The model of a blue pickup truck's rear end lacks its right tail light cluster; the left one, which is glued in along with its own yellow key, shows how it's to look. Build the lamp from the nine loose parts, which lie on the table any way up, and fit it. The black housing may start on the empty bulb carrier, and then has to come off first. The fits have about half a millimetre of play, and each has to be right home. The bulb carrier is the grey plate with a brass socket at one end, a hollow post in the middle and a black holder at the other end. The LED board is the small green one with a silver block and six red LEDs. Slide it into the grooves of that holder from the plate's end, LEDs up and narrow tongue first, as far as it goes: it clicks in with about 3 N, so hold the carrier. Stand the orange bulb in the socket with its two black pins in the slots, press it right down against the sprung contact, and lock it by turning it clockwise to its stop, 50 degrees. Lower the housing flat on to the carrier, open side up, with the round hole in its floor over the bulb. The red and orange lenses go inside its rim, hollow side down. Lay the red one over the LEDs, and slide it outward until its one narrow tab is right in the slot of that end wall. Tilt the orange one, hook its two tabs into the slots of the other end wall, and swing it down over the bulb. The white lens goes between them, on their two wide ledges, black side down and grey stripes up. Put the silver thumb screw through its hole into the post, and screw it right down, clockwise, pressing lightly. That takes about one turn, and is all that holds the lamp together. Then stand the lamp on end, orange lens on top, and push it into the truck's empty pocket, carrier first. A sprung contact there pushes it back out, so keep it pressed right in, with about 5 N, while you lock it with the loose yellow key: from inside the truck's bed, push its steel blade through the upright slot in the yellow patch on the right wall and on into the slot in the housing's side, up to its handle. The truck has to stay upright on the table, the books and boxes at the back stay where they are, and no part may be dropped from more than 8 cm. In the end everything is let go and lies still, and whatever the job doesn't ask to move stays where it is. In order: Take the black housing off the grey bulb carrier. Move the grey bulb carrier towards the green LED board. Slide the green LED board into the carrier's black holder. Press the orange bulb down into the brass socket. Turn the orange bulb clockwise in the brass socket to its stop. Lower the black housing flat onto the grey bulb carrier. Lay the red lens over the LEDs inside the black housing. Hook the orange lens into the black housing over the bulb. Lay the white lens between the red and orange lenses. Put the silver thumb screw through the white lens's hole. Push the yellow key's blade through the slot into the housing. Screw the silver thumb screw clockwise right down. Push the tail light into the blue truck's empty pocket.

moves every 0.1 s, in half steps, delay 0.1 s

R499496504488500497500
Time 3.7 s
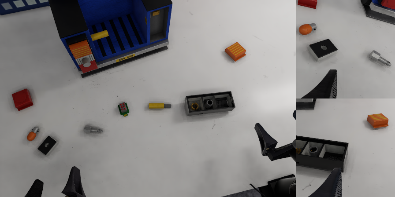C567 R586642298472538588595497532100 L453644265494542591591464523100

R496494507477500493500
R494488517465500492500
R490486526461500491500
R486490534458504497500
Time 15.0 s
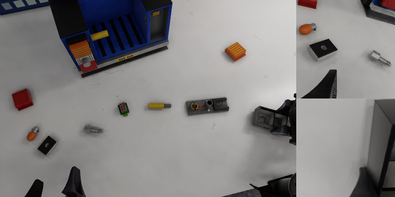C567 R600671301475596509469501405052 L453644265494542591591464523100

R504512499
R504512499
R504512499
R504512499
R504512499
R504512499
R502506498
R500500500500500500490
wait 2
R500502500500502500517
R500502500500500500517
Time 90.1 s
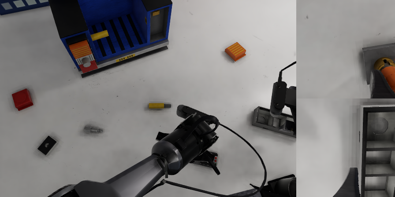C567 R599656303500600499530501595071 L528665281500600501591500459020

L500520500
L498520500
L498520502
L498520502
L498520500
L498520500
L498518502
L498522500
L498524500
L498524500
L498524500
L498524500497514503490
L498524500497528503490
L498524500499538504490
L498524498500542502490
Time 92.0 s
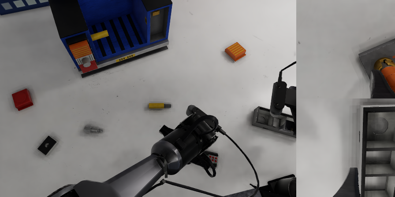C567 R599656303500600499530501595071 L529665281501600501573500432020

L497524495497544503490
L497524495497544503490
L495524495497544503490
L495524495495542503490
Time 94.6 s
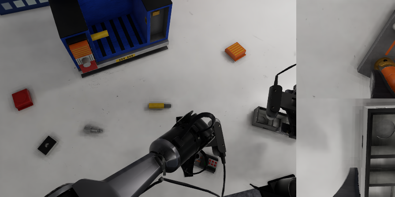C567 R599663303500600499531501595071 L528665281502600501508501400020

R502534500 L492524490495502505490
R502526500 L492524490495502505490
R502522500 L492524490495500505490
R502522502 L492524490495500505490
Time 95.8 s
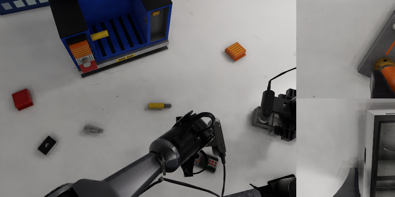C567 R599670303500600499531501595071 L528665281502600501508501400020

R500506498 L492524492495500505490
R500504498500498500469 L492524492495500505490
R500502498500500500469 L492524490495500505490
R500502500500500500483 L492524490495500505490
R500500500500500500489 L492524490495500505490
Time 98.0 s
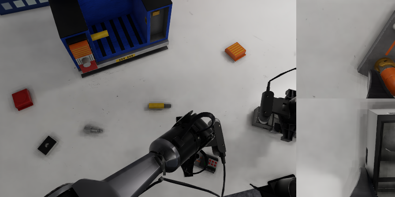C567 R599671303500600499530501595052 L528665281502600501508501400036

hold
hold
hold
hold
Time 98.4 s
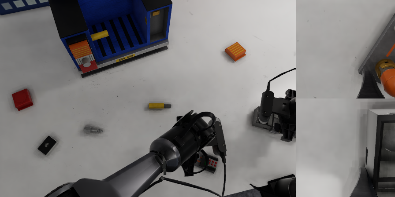C567 R599671303500600499530501595052 L529665281503600501508501400037

hold
R500470500 L498472498500500500500
R500438502502500500490 L500442500500500498500
R469422510 L488418516503490495500
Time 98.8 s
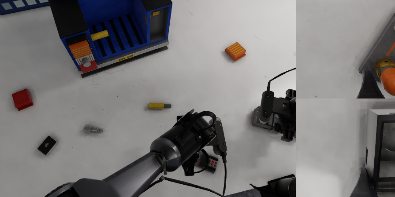C567 R599668303500600500530500595052 L529663281502600501508500400037

R439418515502502500490 L479402532506482491500
R420440511500506502490 L465424546506474491529
R415458506500508502490 L458450552506470491529
R418470502500508500490 L458470550506470493516
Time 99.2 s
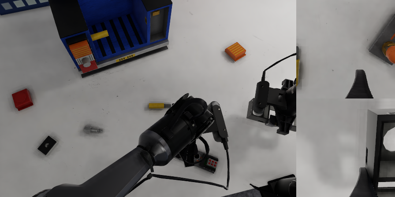C567 R588659306500600501530499595052 L525651288505600505519503402064

R417476496498508500490 L458476550506470493500
R418478490498508500490 L456474552508470492500
R419478486498506502490 L456472552508470492500
R420478480498506502490 L454474551508470492500
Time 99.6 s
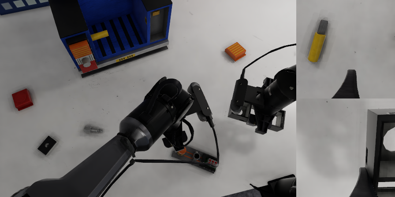C567 R574656304500600501532500595052 L517648296506600507536504407066

R420478474500506500490 L452476551508468492500
R421478470500508500490 L452476549510470492500
R424478465498508500490 L450476550510470490500
R427478461498506500490 L450478550510470490500
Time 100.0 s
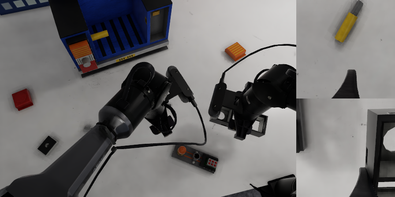C567 R560654300500600501534500594052 L508646304507599510551505414066

R430478458500506500490 L448480548510468492500
R433480450500506500490 L447482546510468492500
R436478447500506500490 L443484545510468492500
R438478445500506500490 L443484543510470492500
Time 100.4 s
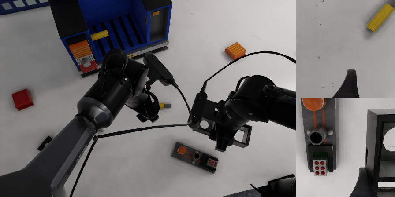C567 R549652292500600501535500594052 L498645311507599514566506425066

R444482440498506500490 L437490541508468493500
R446484437498508502490 L434494539507466495500
R454486441498506502490 L439496536507470495500
R468504458 L435496535507468495500
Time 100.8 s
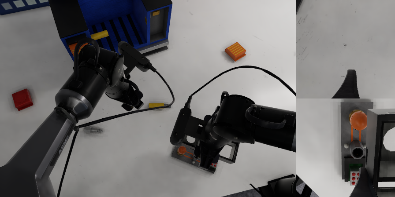C567 R539650282500600501537500593052 L487645317506598517579506439066

R481522473 L429498535507466495500
R489528485 L436500531507470495500
R493526492 L432500530507470495500
R495520497 L426500527507468495500
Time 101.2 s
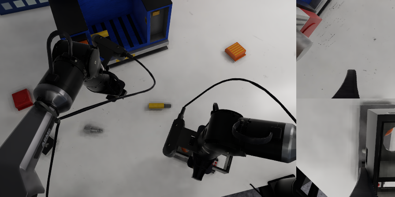C567 R538655279501600500538500593052 L476644321504598521588506453066

R496512499 L433502524505470495500
R496506499 L428504521505468495500
R496500499 L424506520505468497500
R496498499 L431506517505470497500
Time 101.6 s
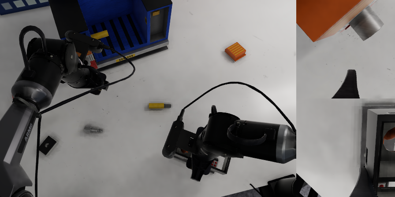C567 R538657279501600500538500593052 L463644325501597522595506470066

R496496499 L429508515505468497500
R496496499 L423508514505468497500
R496496499 L428508513505470497500
R498496500 L425512508505468497500
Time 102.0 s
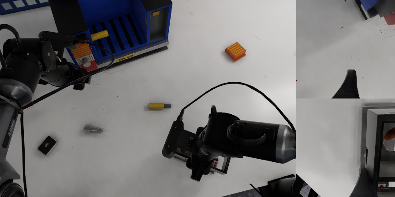C567 R538657279501600500538500593052 L450646326498597523599505487066

L421514507505468497500
L425514506505470497500
L424518501505470497500
L423520497503468497500
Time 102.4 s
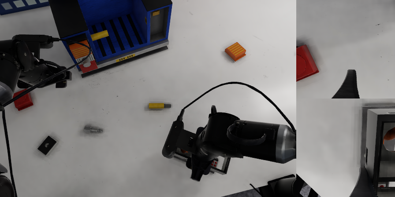C567 R538657279501600500538500592052 L437648326495597523600504505066

L425520496503468497500
L424520491502468498500
L428516490502470498500
L434514491502474498500
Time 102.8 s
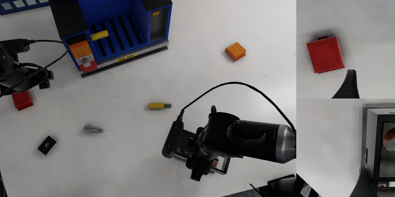C567 R538657279500600500538500592052 L425651324493597522597502523066

L450512493502480498500
L458508495504484499500
L464504498506486499500
L469504499504488501500
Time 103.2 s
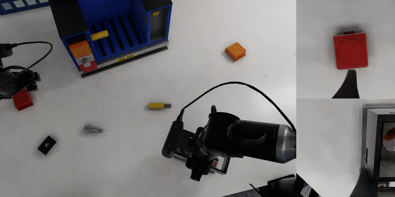C567 R538656279500600500538500592052 L417652322491597521595502532066

L474506498504488501500
L480506500504490501500
L480502500504492501500
L480504498504492501500
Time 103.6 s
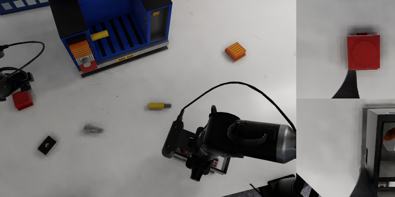C567 R538656279500600500538500592052 L414653322490597521593501537066

L480506498502492500500
L484504500502494500500
L489504502
L493500503
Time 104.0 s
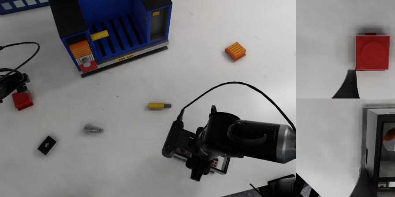C567 R538656279500600500538500592052 L411654321490597520591501541066

L495498505
L497498505
L497498505
L497498505
L497498505
L497498503
hold
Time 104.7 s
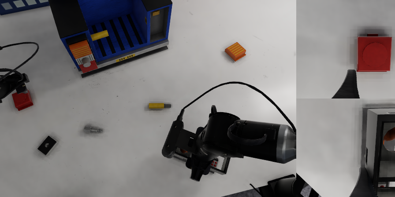C567 R538656279500600500538500592052 L411654321490597520591501541066

hold
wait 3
R502502502498502500490
R505502505
R507506506
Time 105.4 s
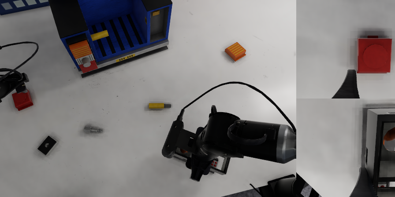C567 R538656279500600499539501592052 L411654321489597521591501541066

R509510506
R507514504
R507518504
R505516503
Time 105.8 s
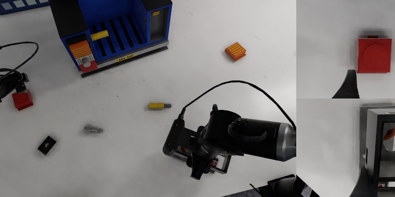C567 R538657279500600499539501592052 L411654321489597521591501541066

R505514503
R504512501
R504512499
R506512499
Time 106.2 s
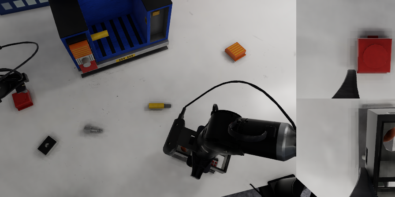C567 R538657280499600499539501592052 L411654321489597521591501541066

R506512499
R504510501
R502506500
hold
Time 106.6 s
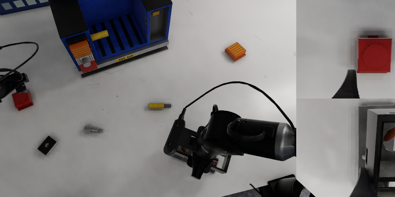C567 R539659280500600499539501592052 L411654321489597521591501541066

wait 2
R502498500
R504496499
R504496499
R507496497
R509498498500500502490
R509498498
R509498498
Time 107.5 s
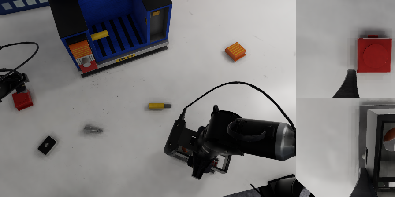C567 R539659279499600499539501592052 L411654321489597521591501541066

R509496498
R511498496
R511498496
R511498498
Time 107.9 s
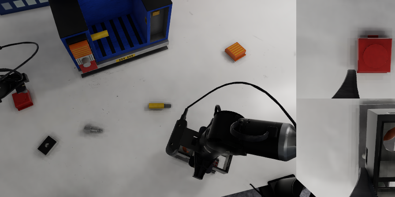C567 R540659279499600499539502592052 L411654321489597521591501541066

R511498498
R511498496
R511498496498502498490
R513498497
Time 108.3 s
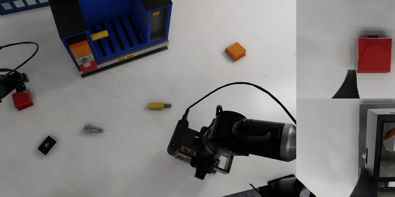C567 R540659279499600499539502592052 L411654321489597521591501541066

R513498497
R513500497
R513502497
R513506497
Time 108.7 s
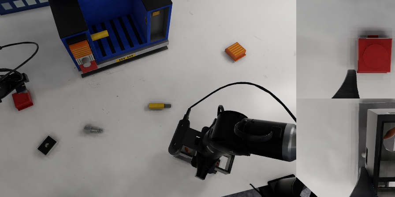C567 R541659279498600499540502592052 L411654321489597521591501541066

R513512497
R513516497
R511518496
R513520497497500493490
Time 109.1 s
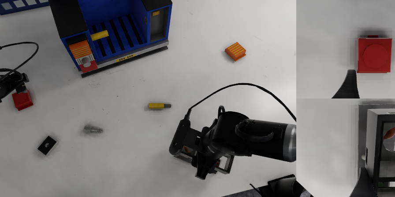C567 R541659280496600499540502592052 L411654321489597521591501541066

R500500500500500500490
R500500500
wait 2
R502494500
R500486500
R506484501
R512484501501500496490
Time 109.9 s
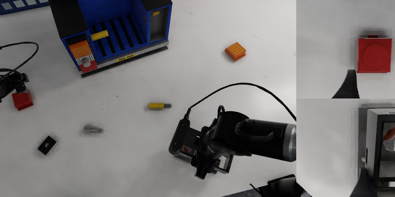C567 R540659280496600499540502592052 L411654321489597521591501541066

R512486501
R515488499501502494490
R516490500499502494490
R514490501499502494490
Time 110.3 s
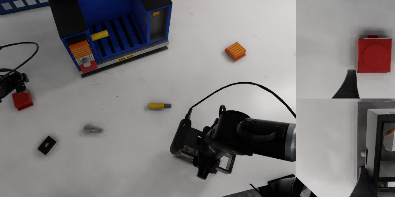C567 R542658279499600498540502592052 L411654321489597521591501541066

R512494501
R508500500
R508500500
R508498500
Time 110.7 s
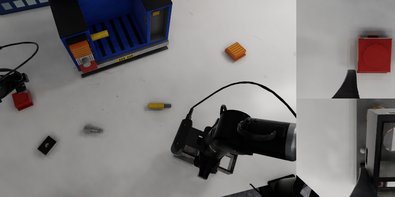C567 R542658279499600498541502591052 L411654321489597521591501541066

R508498500
R508500500
R508500500
R508498500
R506498499
R506498499
R504498499
hold
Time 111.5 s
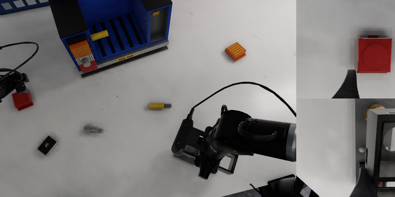C567 R543658279500600499541501591052 L411654321489597521591501541066

hold
hold
hold
hold
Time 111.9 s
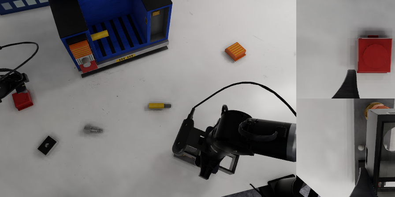C567 R544658279501600498541501591052 L411654321489597521591501541066

R499506504500500502490
R499510506
R499512506
R499518506
R499522504
R500524502
R500500500500500500490
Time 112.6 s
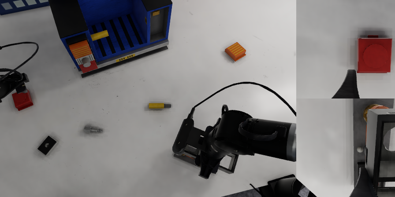C567 R543659280499600499541501591052 L411654321489597521591501541066

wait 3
R498494500
R496484499500500502490
R495482503
R494482507
R494492509
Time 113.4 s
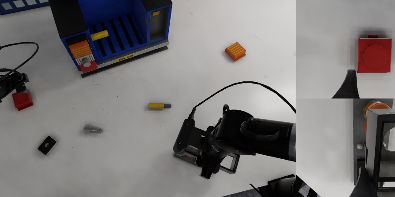C567 R544658279501600498541501591052 L411654321489597521591501541066

R492498510502500502490
R490500508
R488498508
R488498508
R488498508
R488498508
R488498508
R490498506
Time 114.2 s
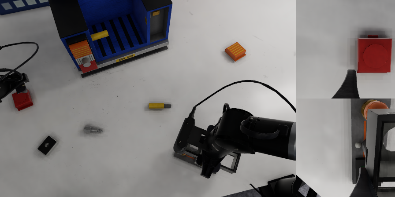C567 R544658280501600498541501591052 L411654321489597521591501541066

R495498505
R495498503
hold
hold
